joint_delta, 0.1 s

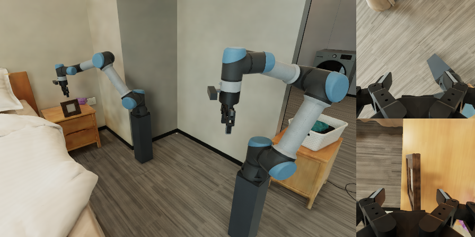R joints -240 -55 73 -107 -90 -60, 475 -1151 681, 0 2 -100, 1 -100 -2, 85. L joints -204 -113 97 -73 -90 19, 335 595 955, 0 -1 -100, -68 -73 1, 85. Camera 977 1015 1338, -61 -67 -42, -74 67 0

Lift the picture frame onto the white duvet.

R492512499489500484500
